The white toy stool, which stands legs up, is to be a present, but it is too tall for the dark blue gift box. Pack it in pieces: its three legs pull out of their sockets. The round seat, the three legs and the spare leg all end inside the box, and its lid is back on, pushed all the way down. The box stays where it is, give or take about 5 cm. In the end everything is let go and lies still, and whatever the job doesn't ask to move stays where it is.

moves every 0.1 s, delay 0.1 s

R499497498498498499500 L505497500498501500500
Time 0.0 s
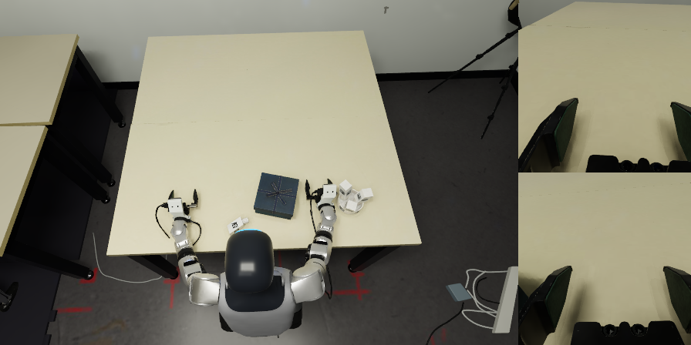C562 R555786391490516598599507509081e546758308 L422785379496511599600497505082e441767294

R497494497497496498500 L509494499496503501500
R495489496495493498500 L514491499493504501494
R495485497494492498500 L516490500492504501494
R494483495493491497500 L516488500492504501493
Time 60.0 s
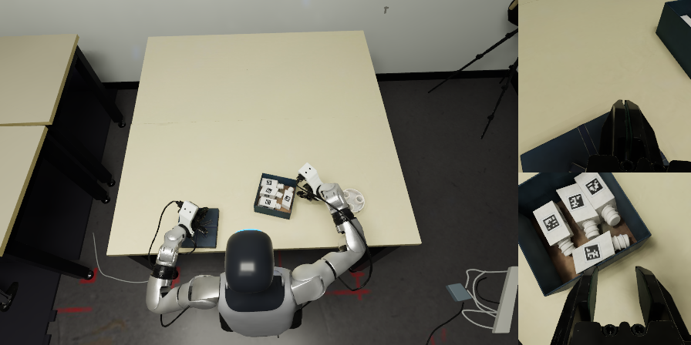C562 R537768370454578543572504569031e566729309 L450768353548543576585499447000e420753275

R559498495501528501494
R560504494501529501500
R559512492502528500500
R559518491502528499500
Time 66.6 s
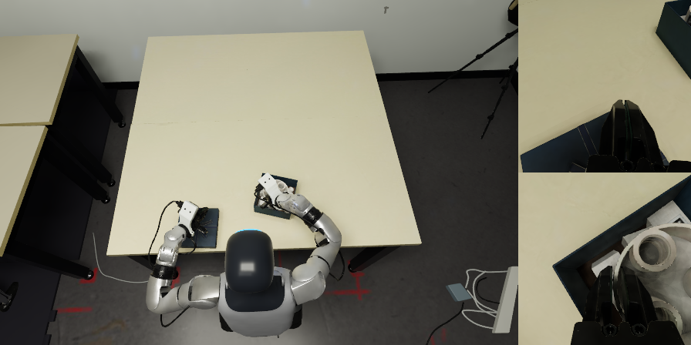C562 R501780368456578545573502568006e551741319 L450768353548543576585499447000e420753275

R495505500501499499512
R496501500501499499509
R497502498
R496501498
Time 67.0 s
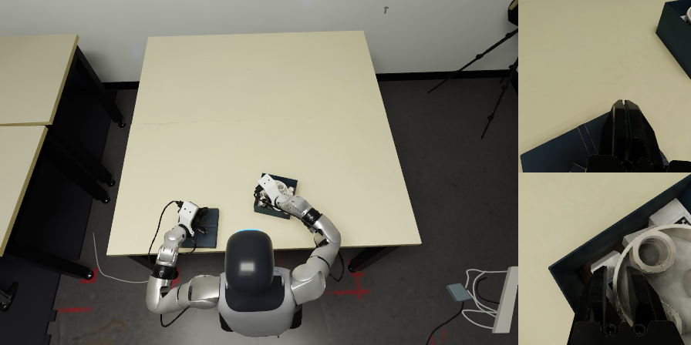C562 R501781368456578545573502568016e551742318 L450768353548543576585499447000e420753275

R496501498
R498501499
R498501499
hold
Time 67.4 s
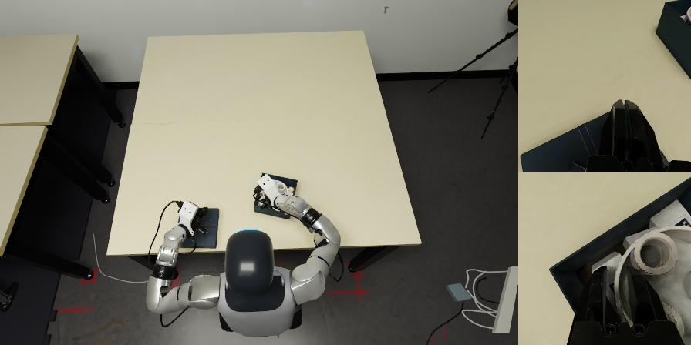C562 R500781368457578546573501568016e550742319 L450768353548543576585499447000e420753275

hold
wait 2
R501487501501500501500 L492501499
R502474501502500502500 L483501498498500500500
R499461498504496505500 L470499497497500501500
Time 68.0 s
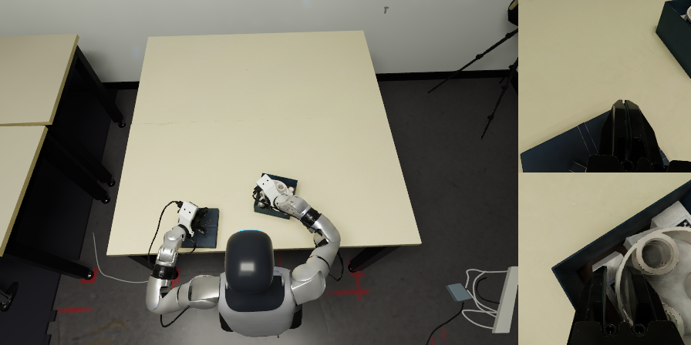C562 R500780368457578546572500569016e551741319 L449768352548544576585498447000e420752274

R494455494505492508500 L463498497497499501500
R475467482503483506516 L459498495498499501500
R457479472501477504516 L458497494498499501500
R446493464499473502526 L457497493498499503500
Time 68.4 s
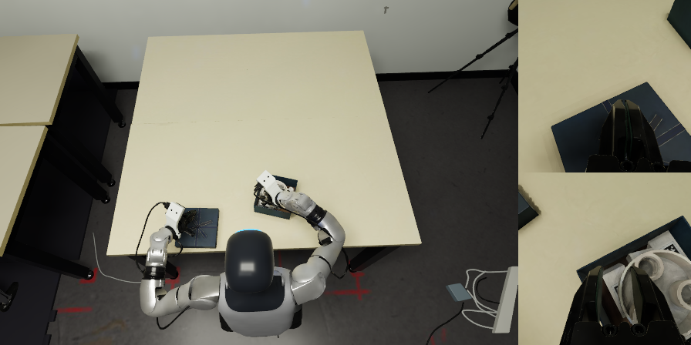C562 R496767365447572544563499577027e552737320 L437769350548548574585496447000e418748272

R447501463498473500519 L457498492498499503500
R450507465499474500526 L457505490497499504500
R452511468500474500517 L458511489497499504500
R457526471500476500512 L464521489497500504500
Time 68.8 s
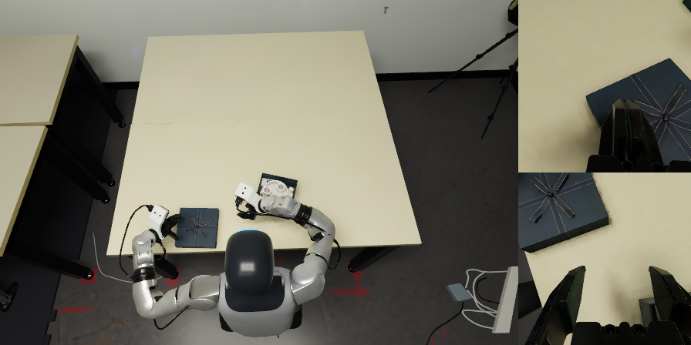C562 R477766351434572522534502594060e544736324 L424770346546552572585497447000e417745271

R460539475500477500500 L470529489497500504500
R469541481500481500500 L478530490496500503500
R476537486501485499500 L483529490496500503500
R489523493501492499500 L490518494498500502500
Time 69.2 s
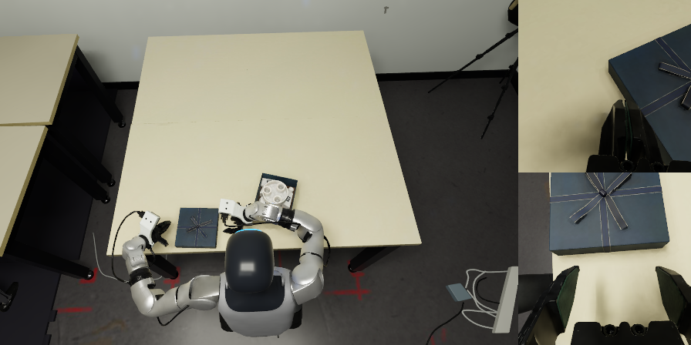C562 R463777342430571504507502600068e536739325 L414778342544556570585499448000e417746272

R496511497500497500500 L495510496
R501503501 L499503498
hold
hold
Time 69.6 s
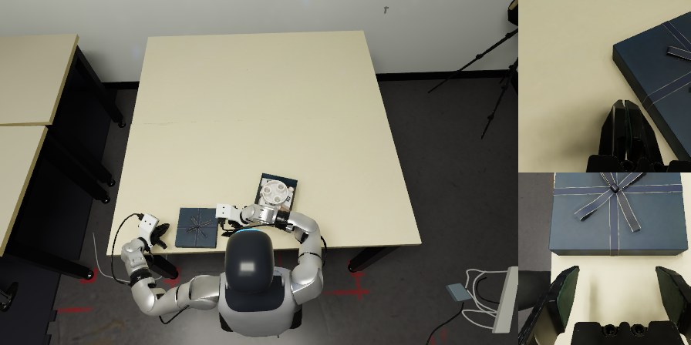C562 R461781340430572501502501600068e533741325 L412781341543558570585500448000e417747273

hold
hold
hold
hold
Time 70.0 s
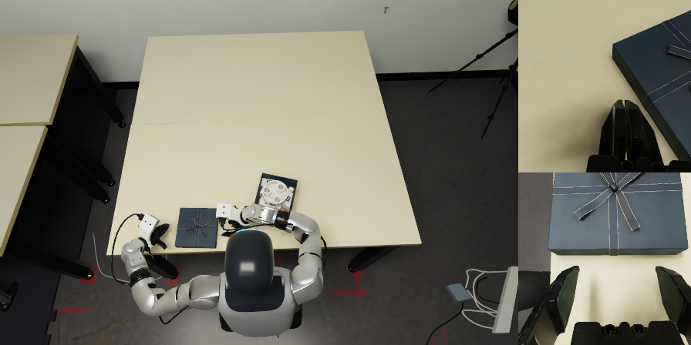C562 R461781341430571501503502600068e533741324 L412782341543558569585500448000e418747273

hold
R496511500 L504511501
R493523500 L508522501
R490527501 L511526501
R489523501 L512524501
R488514502 L513514501
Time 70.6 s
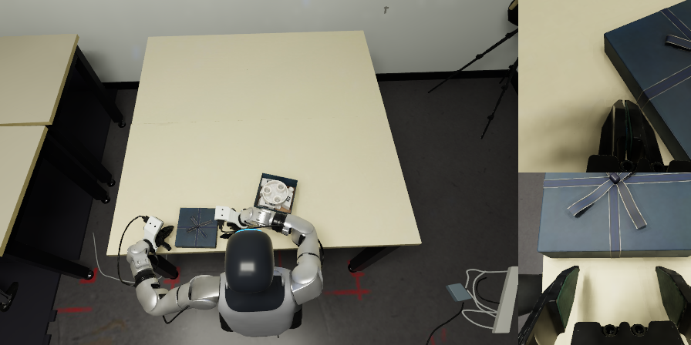C562 R459788340430571500503502600068e531744323 L415788341544558569585498447000e419750273

R488508501 L514507501
R487503501 L515501500
R486500501 L515501500
R489498501 L514499500
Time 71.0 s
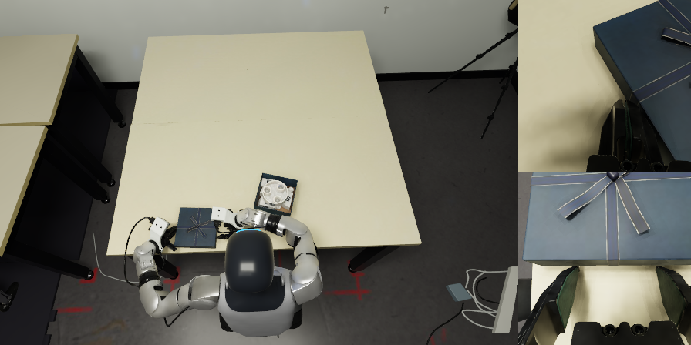C562 R456791341431572500504503600068e526745323 L418791342540559570586501450000e420752272

R490496500 L513499499500504497500
R490489499502499503500 L513494498500505497500
R490484499502499503500 L513489498500505496500
R490479498502499503500 L513483498500505496500
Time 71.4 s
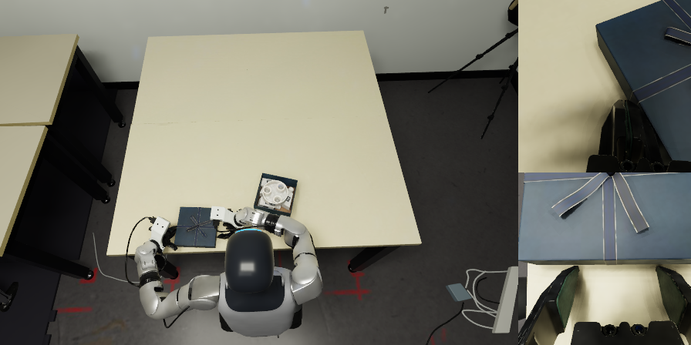C562 R456792342433574500505504600068e525745323 L418790342538559571587502451000e420751271

R490473498502498504500 L512481498500504496500
R488470497501498505500 L510480499500504497500
R488470497501498505500 L510479499500504497500
R487476497501498505500 L510485499500504497500
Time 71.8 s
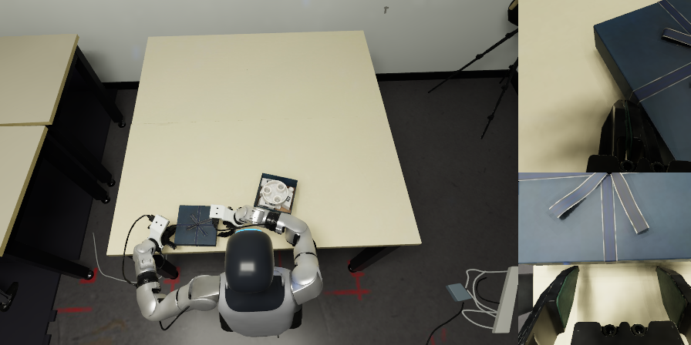C562 R457788342434575501505502600068e526742324 L419785342539560570587502450000e419749270

R488482497501498505500 L510491499501504497500
R488486497501498505500 L510496499501504497500
R488486497502498506500 L510497499500504497500
R488487497502498506500 L510497499500504497500
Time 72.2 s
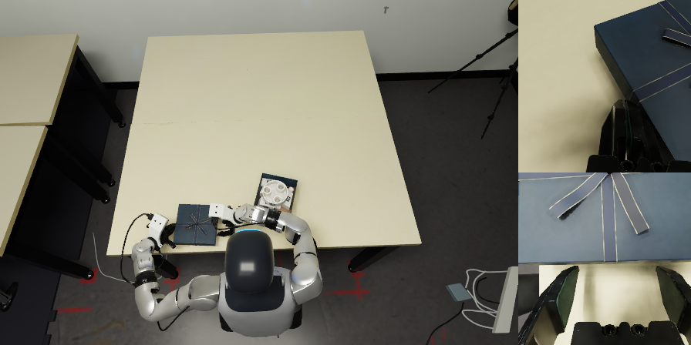C562 R457786342435576501505503600068e526741325 L419783342539560570587501451000e418747269

R488487497502498506500 L509497498500504497500
R488489498501499505500 L509498498500504498500
R489489498501499505500 L509498498500504498500
R489489498501499505500 L509498498500504498500
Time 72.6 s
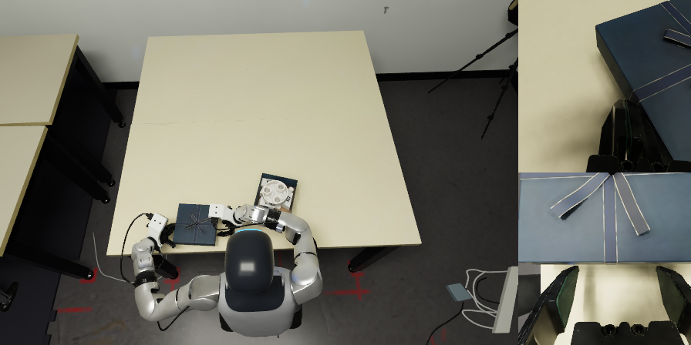C562 R457785342434575501505502600068e526741325 L419783342539559571587501451000e418747269

R489489499501498505500 L509499498500504498500
R489489499501498505500 L509499498500504498500
R489490498501498505500 L509499497500504498500
R489490498502499505500 L509499497500504498500
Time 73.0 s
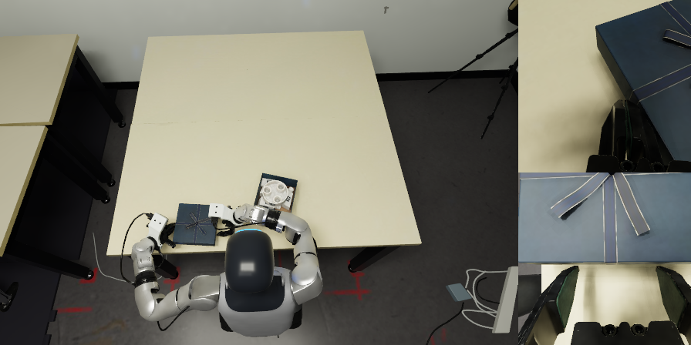C562 R457785342434575501505503600068e526741325 L419782342539559571587502451000e418747269

R489489498502499505500 L509499497500504497500
R489489499502499505500 L509499498500504497500
R490490498501498505500 L510500497500504497500
R490490498501498505500 L510500497499504497500
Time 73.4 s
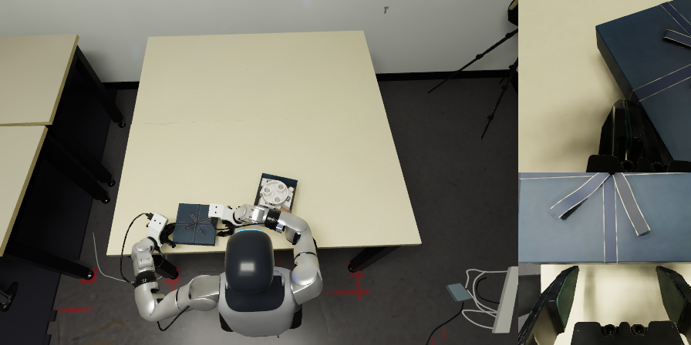C562 R457785342434575501505503600068e526741325 L419782342539559571587502451000e418747269

R490490498501498505500 L509500497499504497500
R489490498501499505500 L509500497499504497500
R489490498501499505500 L509500497499504498500
R499478501502499505500 L519488501500504498500
R508467504502499505500 L528476504500505498500
R517455504502499506500 L540464508501506498500
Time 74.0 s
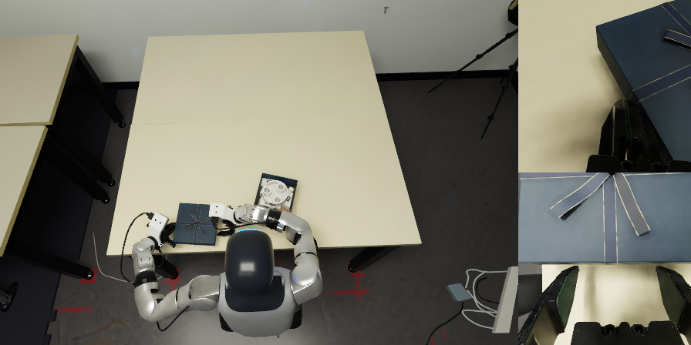C562 R459783342434575502505503600068e528740325 L420780343539559571587502450000e418746269

R522452506502500505500 L543460510500505498500
R523458504502499506500 L546467510500506497500
R524466505502500505500 L546474509500505498500
R521473504502499505500 L543483507500505498500
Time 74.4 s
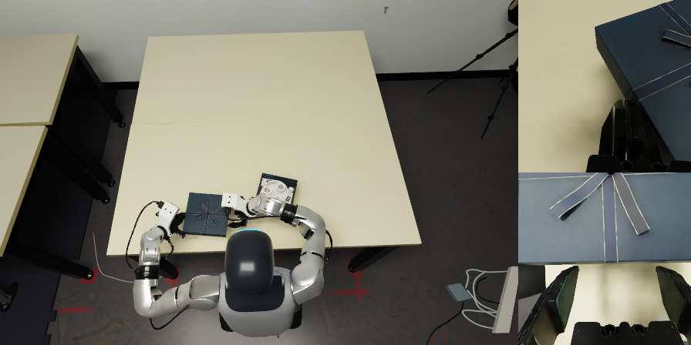C562 R470771347433574505509501600068e539734326 L432768349540558571585504448000e416743273

R523481505501500505500 L545492506498506498500
R525486506501500506500 L547498506498507498500
R526488506502499506500 L549501507498507499500
R526489507504499506500 L549504506498507499500
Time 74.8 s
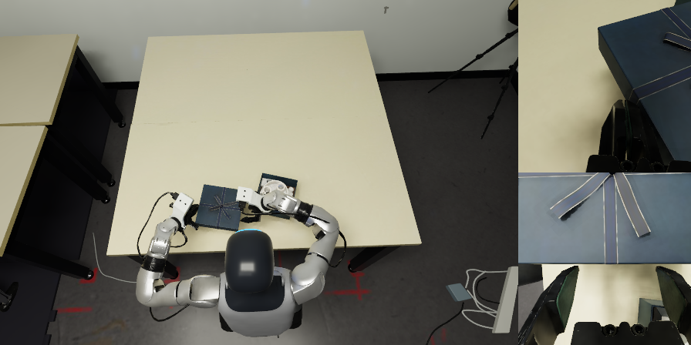C562 R482768350433574508513501599068e548731323 L445763354542556571584506446000e416743281

R527490508504499505500 L548506506497506499500
R526491508504499505500 L548507505497506499500
R526490509504498505500 L548507506498507499500
R527490509504498506500 L549507506498507499500
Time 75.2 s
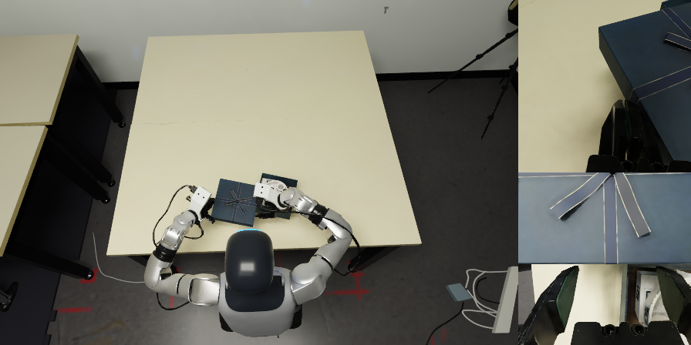C562 R496768354433573512517499599068e557729318 L458762360544556571582508443000e420746291

R526490510504498506500 L549506506498507499500
R525489510504498506500 L549505507498507499500
R526490510504499506500 L548505507498507500500
R526490510504498506500 L549505507498507500500
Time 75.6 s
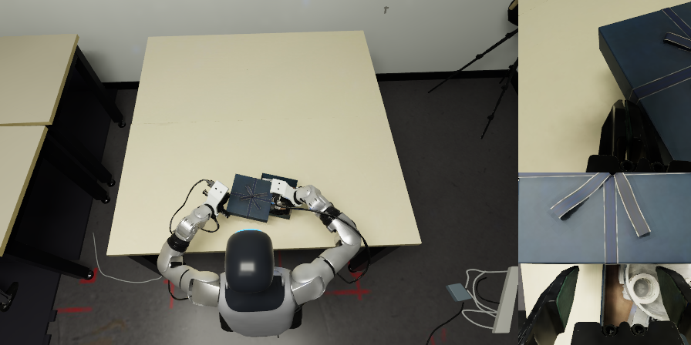C562 R509768358432572515520499598068e562728314 L472763365546555570580509440000e427750302

R525490510505498506500 L549504507498507500500
R523490510505498505500 L546504507499506500500
R518490508504498505500 L542503505499506500500
R509490506503497505500 L534502502499506499500
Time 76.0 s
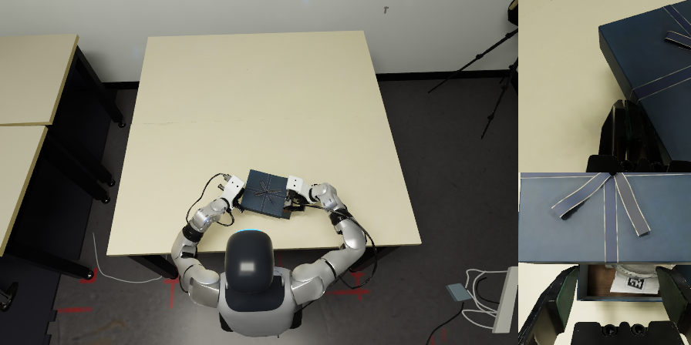C562 R521768362432571518524497597068e565728311 L484764370547556568578510438000e435751311

R505493505503497505500 L530502500499506499500
R504495504503497504500 L529502499500506498500
R503497504503498504500 L530500499501507498500
R499496503503497504500 L525497498501506498500
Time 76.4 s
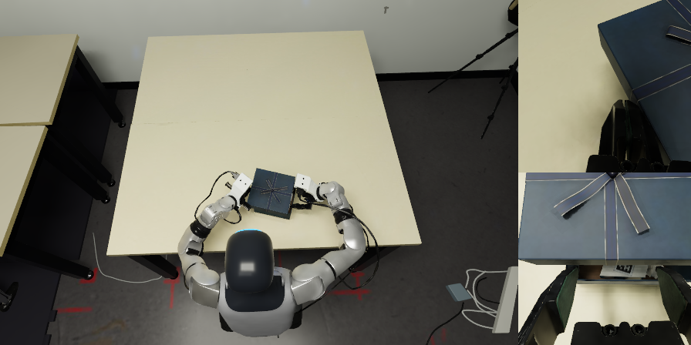C562 R527768364431570520524497597068e565729311 L489766372546558567577511438000e440751314

R497496502502497504500 L524496497501506497500
R497497501502497503500 L524496497501506497500
R498498502502498503500 L525496497502507497500
R498499502502498504500 L525496497502507497500
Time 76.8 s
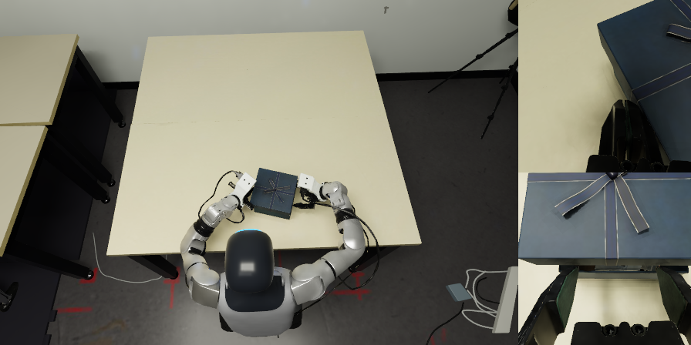C562 R529769365431569521524495597068e565730311 L491768373546559567577512437000e442751315

R498499502501498504500 L525496497502507497500
R497498501501498503500 L524494497501506496500
R495496501501498503500 L522493496501506496500
R493495500502497503500 L520491495501506496500
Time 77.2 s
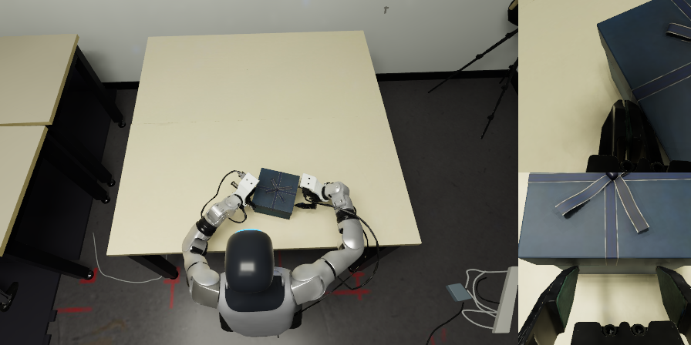C562 R531770365430568521525496597068e564730311 L493769374546559567577512437000e443751315

R492495500501497503500 L519490495502506497500
R492495500501497503500 L519490495502506497500
R492496499501497503500 L519491495502506497500
R491495500501497503500 L519491495502506497500
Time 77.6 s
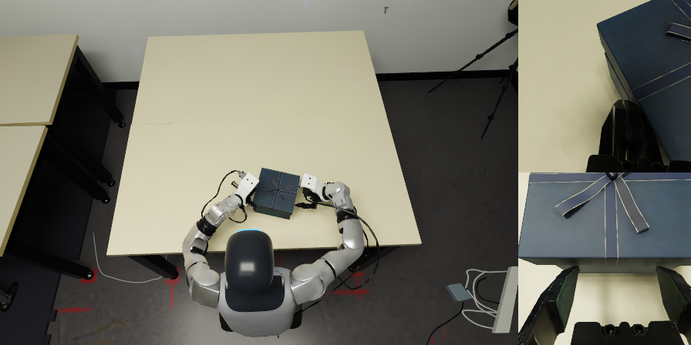C562 R531770365430568521525495597068e564731311 L493770374546559567576512437000e443751315

R491495500501497503500 L518490495502506496500
R491495500501497503500 L518490495501506496500
R491495500501497503500 L519490495501506496500
R491495500501497503500 L518490495502506496500
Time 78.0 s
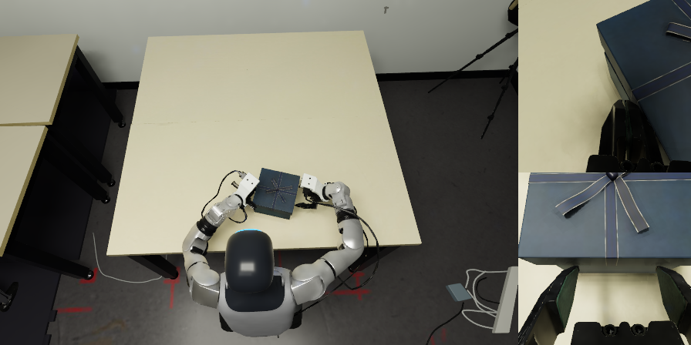C562 R531770365430568521525496597068e564731311 L493770374546559566576512436000e443751315

R491495500501497503500 L518490495502506496500
R491494500501497503500 L518490495502506496500
R491494500501497503500 L518490495502505496500
R500500500500500500500 L500500500500500500500
hold
L503497500
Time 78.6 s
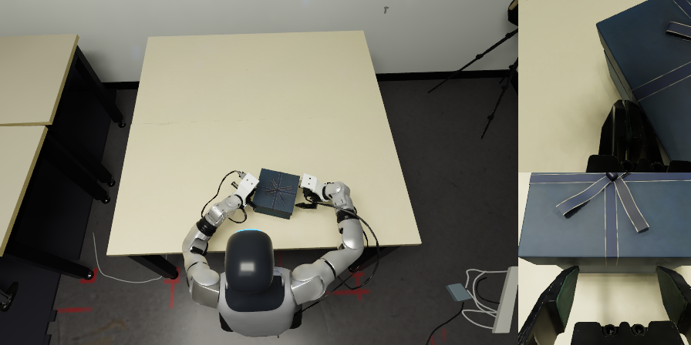C562 R531770365430568521524495597068e564731311 L493771374546560566576511436000e443751315

L505494501
L505494501
R499500501 L509490502503502499500
R499500503501500500500 L512486502503503498500
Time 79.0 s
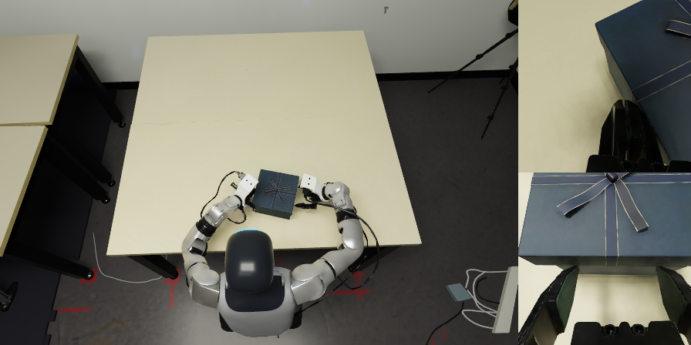C562 R531770365429568520524495597068e564731311 L493771373546560565576511436000e443751315

R500501503502500499500 L513484502503504497500
R501501503503500499500 L513484502503504497500
R500500502 L511488501502504497500
L510491500502503497500
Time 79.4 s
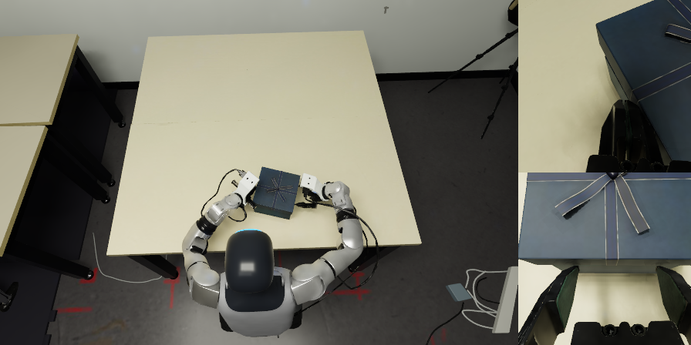C562 R531771366431568522525494597068e564731311 L494768375547559566576512436000e443750316

L509493499502503498500
L509493499502503498500
L509494498502503498500
L509493498502503498500
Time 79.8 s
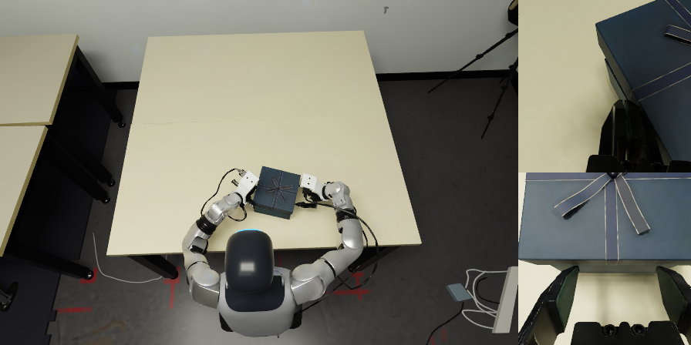C562 R532771367431568523525493597068e564731311 L494768375548558566575511435000e443750316

L508494498
L506496498
R498499500 L505498498
R498499500 L504499498
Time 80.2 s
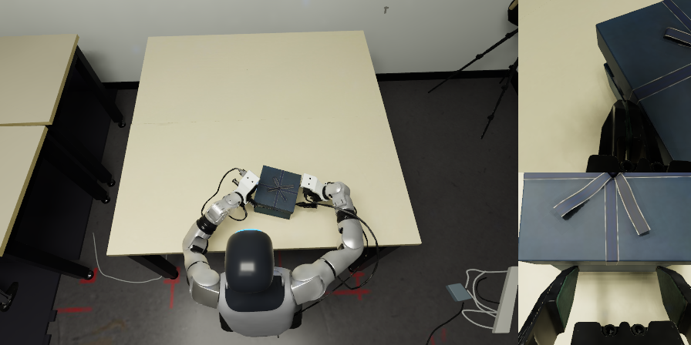C562 R532771367431569524525492596068e564731311 L495767375549556567575512435000e443750316

R498499500 L504499498
R498499500 L503500498
R497499500 L503500498
R497499500 L503500498
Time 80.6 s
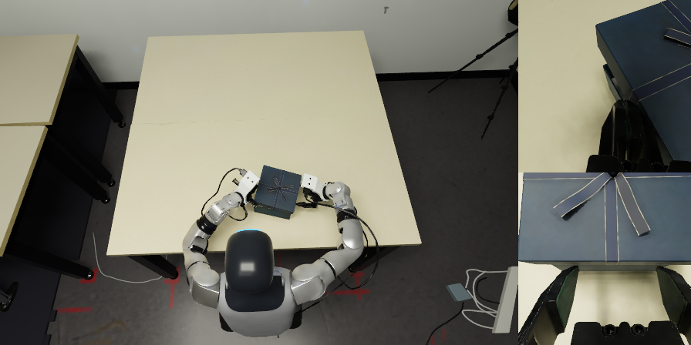C562 R532771367431569524525492596068e564731311 L495766375549556567575512435000e443750316

R497499500 L503500498
R497499500 L503500498
R497499500 L503500498
R497499500 L503500498
R497499500 L503500498
R497499500 L503500498
R497499500 L503500498
R498500499500499499500 L503504498498501498500
R498502499499499496500 L503508497498500496500
R497506498499499496500 L503512497498500495500
R497509499 L502514498498500497500
R496508502 L501511500
R495509503 L501511501
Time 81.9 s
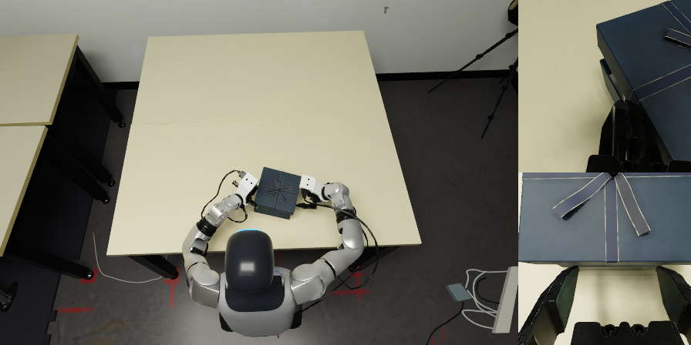C562 R532773366434571523525492596068e564731311 L495770375551555566576508435000e443752315

R494506505 L499508503
R493503507 L498506505
R493501507 L498505506
R493500508500498500500 L498505506
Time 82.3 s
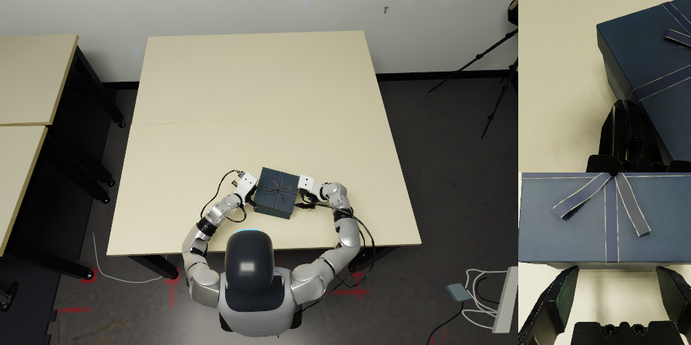C562 R531776368434572522525493596068e562733313 L494772376551555566575508435000e443752314

R494503506500498500500 L499507504499501499500
R495505504499498499500 L499510502498501498500
R496507502499499499500 L501512500497501498500
R496508501498499499500 L501514499497500498500
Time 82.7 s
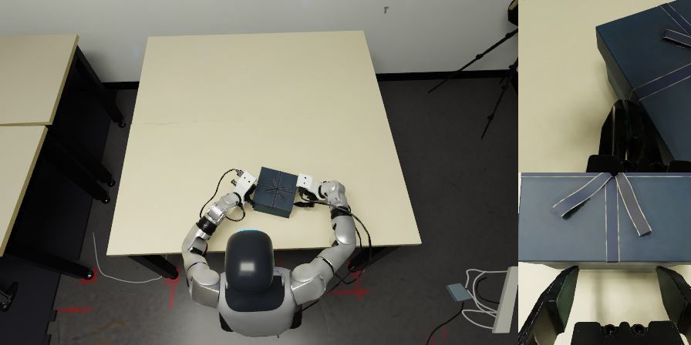C562 R531778369434573521525494597068e560734315 L494774378552555565575506434000e443752314

R497509500497499498500 L501516498496500498500
R497510499496499498500 L502517497495500497500
R498510499496499497500 L503517497495501497500
R498510499496499497500 L503517496495501497500
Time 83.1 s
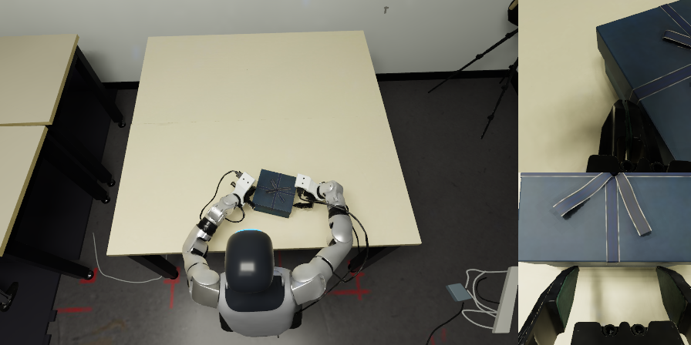C562 R531781369436575518525498597068e558735317 L493779377554556563576501434000e443753314

R498507499497498498500 L503512496496501498500
R498505499 L503508496
R504504497 L496505498
R509503495 L490504500
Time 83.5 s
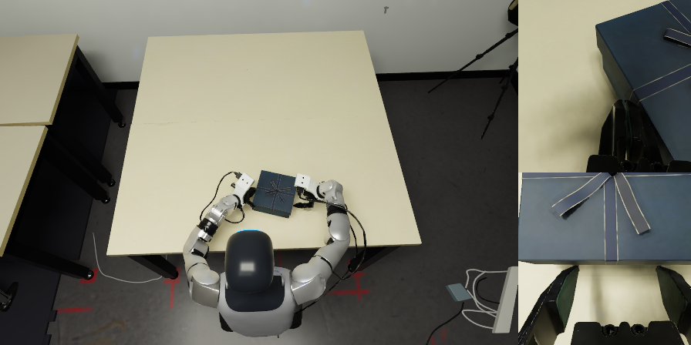C562 R531782369437576517524499597068e556735318 L494781377555556561575498434000e443754313

R514502494 L485504502
R518502493 L480503505
R517503496499502498500 L481504506500497502500
R514503497498504498500 L482504507500495503500
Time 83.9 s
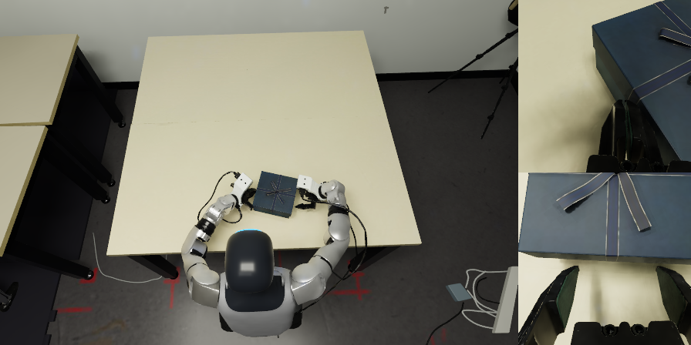C562 R532781368435575514520499598068e556735318 L493781376561555557571494430000e442754313

R511504498498504498500 L485505506500495504500
R510504498498504498500 L484506506499495504500
R510504498498504498500 L484506506500495504500
R509504498497504498500 L484506506500495504500
